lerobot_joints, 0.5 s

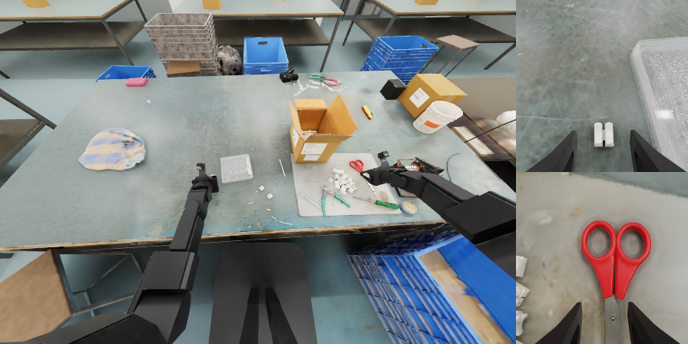R joints -22 48 38 -44 -48 28 14, 559 -497 33, 61 17 -78, 27 -96 0, 36. L joints -3 -6 -1 80 7 4 -23, 543 247 31, 81 5 -59, 7 -100 1, 42. Torso joints 0. Base. Camera 218 23 637, 50 0 -86, -1 -100 0
{"right_j1.pos": -21.9, "right_j2.pos": 48.5, "right_j3.pos": 37.5, "right_j4.pos": -44.0, "right_j5.pos": -47.8, "right_j6.pos": 27.7, "right_j7.pos": 14.2, "right_grip.pos": 36, "left_j1.pos": -2.6, "left_j2.pos": -5.6, "left_j3.pos": -1.0, "left_j4.pos": 80.1, "left_j5.pos": 6.9, "left_j6.pos": 3.6, "left_j7.pos": -23.2, "left_grip.pos": 42, "t1.pos": 0.0, "forward.pos": 0.0, "left.pos": 0.0, "turn_left.pos": 0.0}

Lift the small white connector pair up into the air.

{"right_j1.pos": -21.1, "right_j2.pos": 49.6, "right_j3.pos": 36.8, "right_j4.pos": -46.5, "right_j5.pos": -48.8, "right_j6.pos": 27.0, "right_j7.pos": 15.3, "right_grip.pos": 38, "left_j1.pos": -2.3, "left_j2.pos": -5.6, "left_j3.pos": -1.0, "left_j4.pos": 78.5, "left_j5.pos": 6.9, "left_j6.pos": 3.6, "left_j7.pos": -21.6, "left_grip.pos": 42, "t1.pos": 0.0, "forward.pos": 0.0, "left.pos": 0.0, "turn_left.pos": 0.0}
